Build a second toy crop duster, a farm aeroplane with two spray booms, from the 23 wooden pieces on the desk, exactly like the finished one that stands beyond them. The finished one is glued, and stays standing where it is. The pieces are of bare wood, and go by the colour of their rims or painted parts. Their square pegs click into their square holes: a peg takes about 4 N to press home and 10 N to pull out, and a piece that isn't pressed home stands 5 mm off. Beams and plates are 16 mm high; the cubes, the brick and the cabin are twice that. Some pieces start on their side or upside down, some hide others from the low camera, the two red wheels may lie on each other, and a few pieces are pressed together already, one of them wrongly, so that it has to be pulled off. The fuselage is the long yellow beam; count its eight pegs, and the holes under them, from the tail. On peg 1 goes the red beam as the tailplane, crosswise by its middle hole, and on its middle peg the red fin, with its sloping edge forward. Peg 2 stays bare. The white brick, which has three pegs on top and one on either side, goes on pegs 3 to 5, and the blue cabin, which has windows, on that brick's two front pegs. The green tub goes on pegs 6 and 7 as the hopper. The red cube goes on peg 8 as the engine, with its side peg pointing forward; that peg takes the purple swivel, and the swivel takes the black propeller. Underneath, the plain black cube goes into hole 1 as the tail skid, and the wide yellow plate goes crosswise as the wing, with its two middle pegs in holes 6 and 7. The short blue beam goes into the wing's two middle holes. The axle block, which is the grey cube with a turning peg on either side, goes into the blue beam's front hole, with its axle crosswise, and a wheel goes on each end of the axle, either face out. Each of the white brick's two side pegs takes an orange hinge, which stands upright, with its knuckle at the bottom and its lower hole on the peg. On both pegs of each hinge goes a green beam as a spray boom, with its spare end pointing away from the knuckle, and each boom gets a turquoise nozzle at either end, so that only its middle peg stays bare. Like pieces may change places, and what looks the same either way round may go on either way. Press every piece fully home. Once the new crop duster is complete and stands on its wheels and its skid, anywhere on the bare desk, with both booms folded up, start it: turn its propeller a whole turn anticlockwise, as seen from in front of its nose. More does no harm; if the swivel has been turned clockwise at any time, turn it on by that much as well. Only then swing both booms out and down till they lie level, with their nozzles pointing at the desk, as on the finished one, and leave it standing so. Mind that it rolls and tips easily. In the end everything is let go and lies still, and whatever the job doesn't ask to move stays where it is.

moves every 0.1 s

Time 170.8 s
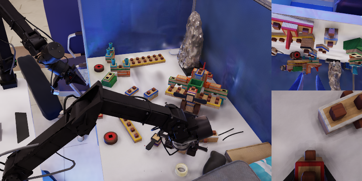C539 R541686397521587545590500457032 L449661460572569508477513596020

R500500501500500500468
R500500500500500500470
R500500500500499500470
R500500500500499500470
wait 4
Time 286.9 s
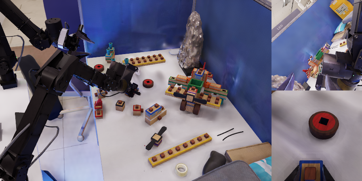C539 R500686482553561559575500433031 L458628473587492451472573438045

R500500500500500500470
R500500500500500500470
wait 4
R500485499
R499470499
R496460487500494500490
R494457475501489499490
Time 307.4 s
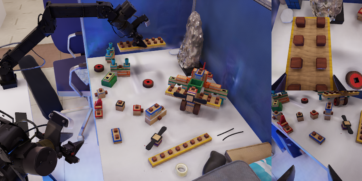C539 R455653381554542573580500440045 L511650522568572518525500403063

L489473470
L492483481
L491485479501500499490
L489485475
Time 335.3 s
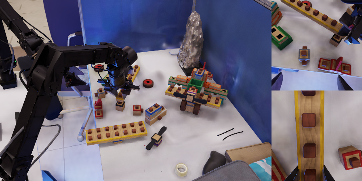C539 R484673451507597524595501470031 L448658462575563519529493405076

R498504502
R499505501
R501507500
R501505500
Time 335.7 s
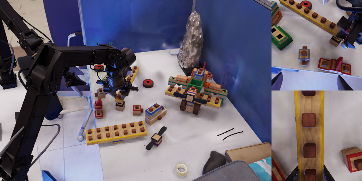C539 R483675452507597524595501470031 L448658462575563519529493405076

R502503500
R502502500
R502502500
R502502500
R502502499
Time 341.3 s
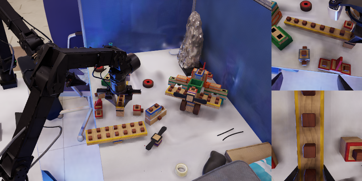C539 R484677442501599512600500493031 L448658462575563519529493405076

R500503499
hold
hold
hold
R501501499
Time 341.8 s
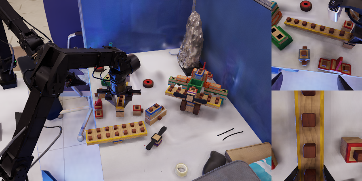C539 R484678442501599512600500493031 L448658462575563519529493405076

R501502499
R501503499
R501503500
R500502500500499501515
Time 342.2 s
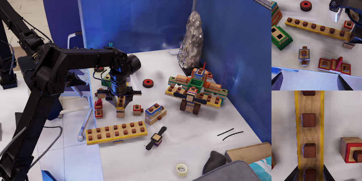C539 R484678442501599512600500494031 L448658462575563519529493405076

R500501500499499501515
R499501500499500501514
hold
R499501498
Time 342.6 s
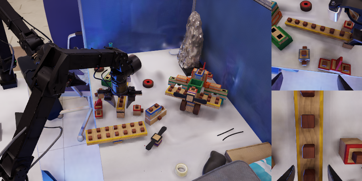C539 R485678442501599512600500494045 L448658462575563519529493405076

hold
hold
R499491499
R499482498
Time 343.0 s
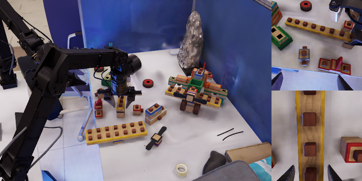C539 R484677442500599511600501494046 L448658462575563519529493405076

R499467496
R499454495
R499465496
R498485496
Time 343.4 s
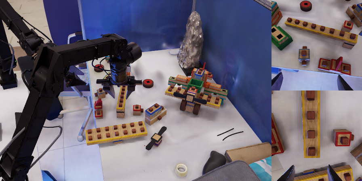C539 R485665441501599511600500494046 L448658462575563519529493405076

R498498498
hold
hold
hold
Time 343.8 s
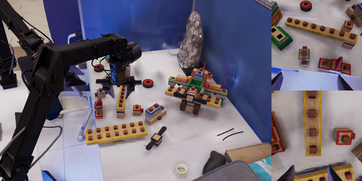C539 R484665441500599511600501494046 L448658462575563519529493405076

hold
R501494514506499499500
R501489529511499499500
R503486539514500499500
R501491529510500500500
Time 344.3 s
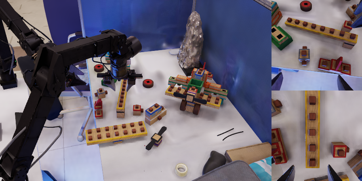C539 R485661450501597522600500495046 L448658462575563519529493405076

R501496529511501500500
R502498534513501499500
R503498543516500499500
R502501545517500499506
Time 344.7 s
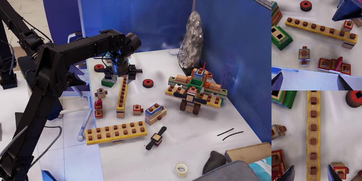C539 R486661461501593537600501495047 L448658462575563519529493405076

R503504544517500499506
R504506541516500499500
R502505529511500499500
R502509521508501499500
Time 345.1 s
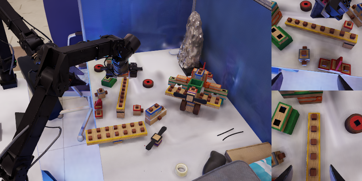C539 R486664473502586551600500495051 L448658462575563519529493405076

R502513517507501499500
R502515516506500500500
R501512514505500500500
R501508512505500499500
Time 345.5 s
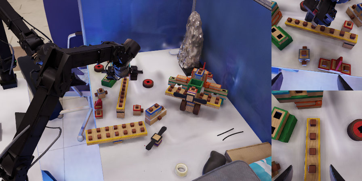C539 R487669477502584555600501495051 L448658462575563519529493405076

R500506510504500499500
R500506509504500499500
R500506509504500500500
R501506509504500500500
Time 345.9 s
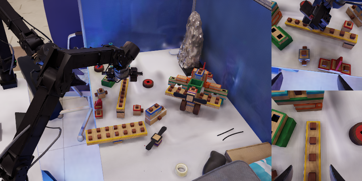C539 R487672479503582558600500495051 L448658462575563519529493405076

R501505509503500500500
R500504507
R500501505
R500497505
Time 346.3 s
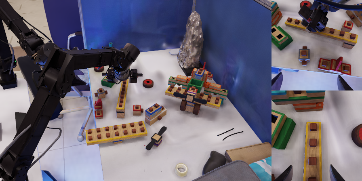C539 R487674480502581558600501495051 L448658462575563519529493405076

R501497504
R501497504
R501497504
R500498503
R500499502
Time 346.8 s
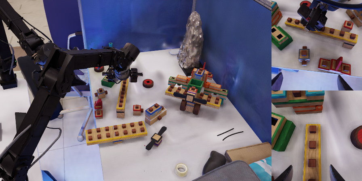C539 R487673481503581559600500495051 L448658462575563519529493405076

hold
hold
hold
R500509506
R501516511
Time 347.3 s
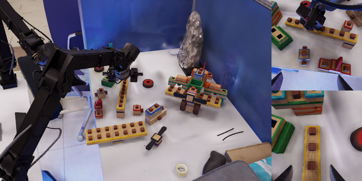C539 R487675483503580560600500495051 L448658462575563519529493405076

R500517511
R501514509500501499500
R502510508
R503509507
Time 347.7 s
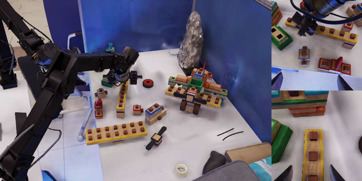C539 R487680486503580560600500495051 L448658462575563519529493405076

R502508505
R503507504
R503506504
R503507504
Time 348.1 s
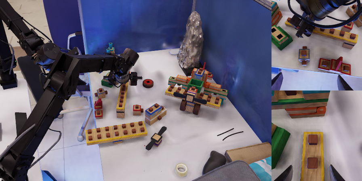C539 R487682488503580560600500495051 L448658462575563519529493405076

R502507504
R502505502
R502502500500501499495
R502500500500501499495
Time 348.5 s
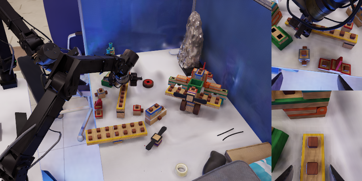C539 R487684489503580560600500495048 L448658462575563519529493405076

R502501499
R502501498
R502501499
R502501499
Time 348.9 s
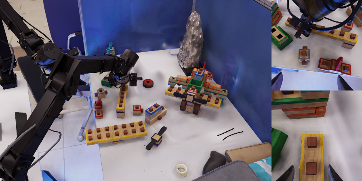C539 R487684489504580560600500494047 L448658462575563519529493405076

R501500499499500500460
R501500499500500500460
R500501499500500500467
R500501499500500500470
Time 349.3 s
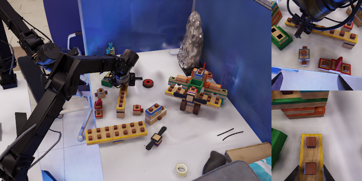C539 R487684489504580560600499494031 L448658462575563519529493405077

R500500499500500500470
R500500500500500500470
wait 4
R500484499
R499468498
R498454487501499500490
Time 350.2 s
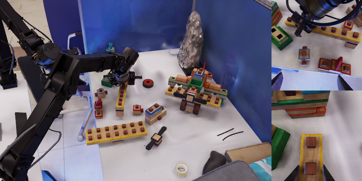C539 R487680488503581559600501494031 L448658462575563519529493405077

R499444478503498499490
R499455470503496500490
R498471466502495500490
R495481465502495500490
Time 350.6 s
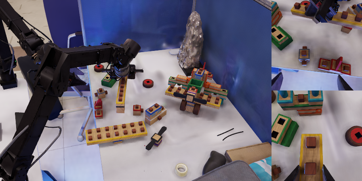C539 R487666478502579561600500496031 L448658462575563519529493405077

R496484477502496500490
R497484478504495499490
R496488471504495500490
R496489464504495500490
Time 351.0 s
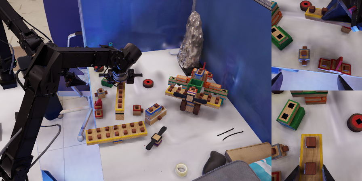C539 R485663464498579562600502501031 L448658462575563519529493405077

R500489475504496499490
R498490477504495498490
R495493472504494499490
R496493465504494500490
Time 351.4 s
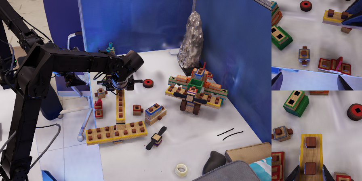C539 R485662453496577564600501505031 L448658462575563519529493405077

R499492474504495499490
R496495475503495500490
R493496471503494500490
R494497464503494500490
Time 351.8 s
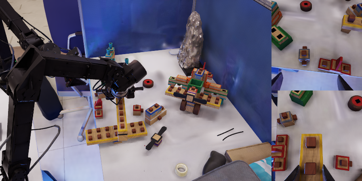C539 R484661441494575565600501509031 L448658462575563519529493405077

R496496473503495500490
R495497474503494500490
R494499470504494501490
R494500465504494501490
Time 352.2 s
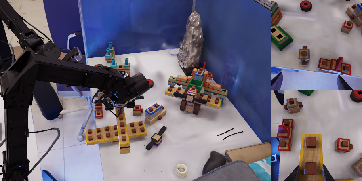C539 R484662428491574567599500513031 L448658462575563519529493405077

R495499474503495500490
R494499480503495500490
R494500483503496501490
R495501483503497501490
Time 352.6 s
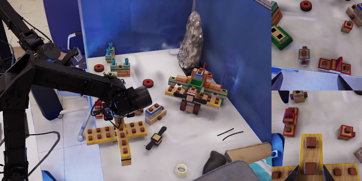C539 R483664420489573568599500517031 L448658462575563519529493405077

R495500486503497501490
R495498490503497501490
R496498492502497501490
R496498494502497501490
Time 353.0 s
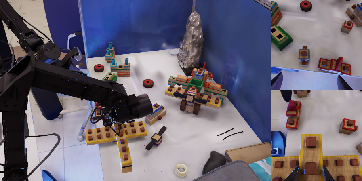C539 R482664415487572568598499519031 L448658462575563519529493405077

R496498495503498501490
R496499495503498502490
R496499494502498502490
R496498496
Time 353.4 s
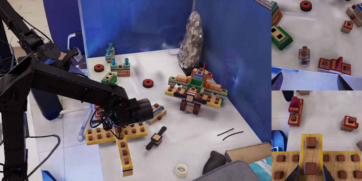C539 R482665412486572568598499520031 L448658462575563519529493405077

R497498500
R497498502
R497498502
R497497502
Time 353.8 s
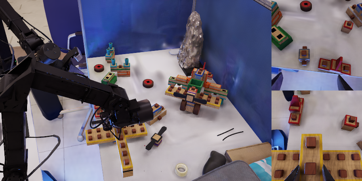C539 R482665412486572568598499521031 L448658462575563519529493405077

R497497502
R498498502
R499499501
hold
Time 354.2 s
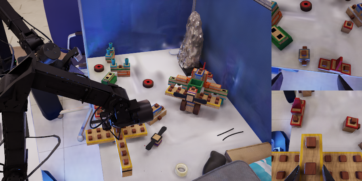C539 R481665412485571569598500521031 L448658462575563519529493405077

hold
hold
R500508504
R499514506
R499516507
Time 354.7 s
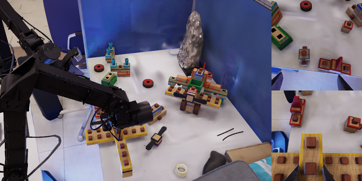C539 R481667413484570569598500522031 L448658462575563519529493405077

R499513505
R500511504
R500510503
R500510504500501499490
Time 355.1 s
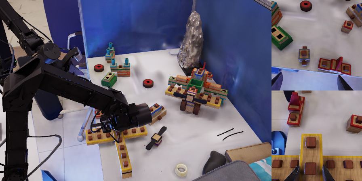C539 R481671415484570569598500522031 L448658462575563519529493405077

R500509503
R501507502
R501507501
R501508500
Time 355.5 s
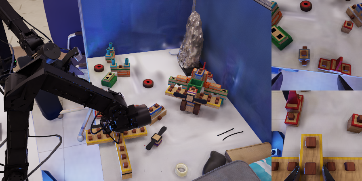C539 R481673416485570570598499521031 L448658462575563519529493405077

R500506500
R500504500
R500502500
hold
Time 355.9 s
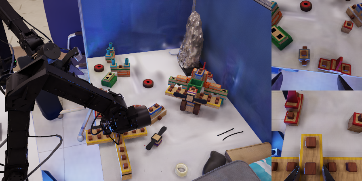C539 R481674416485570570598499521031 L448658462575563519529493405077

hold
hold
hold
hold
hold
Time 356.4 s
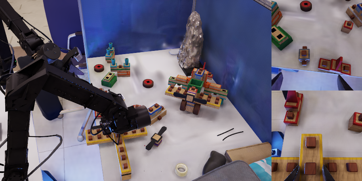C539 R480674416485570570598499521031 L448658462575563519529493405077

R500502499
R500502500
R500502500
R500502500
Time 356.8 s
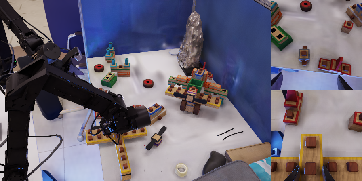C539 R480675416486570570598499521031 L448658462575563519529493405077

R500503500
R500503500
R500503500
R500503500
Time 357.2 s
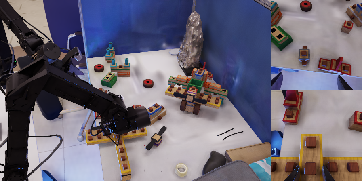C539 R480676416486570570598499521031 L448658462575563519529493405077

R500504500
R500505500
R499508499499501501490
R499511498498501501490
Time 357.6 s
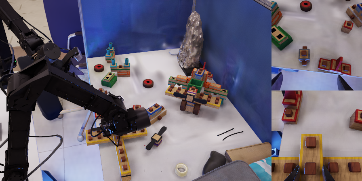C539 R480677416486570570598499520031 L448658462575563519529493405077

R498512496497501502490
R497514495495500502490
R496516494494500502490
R496517493493500502490
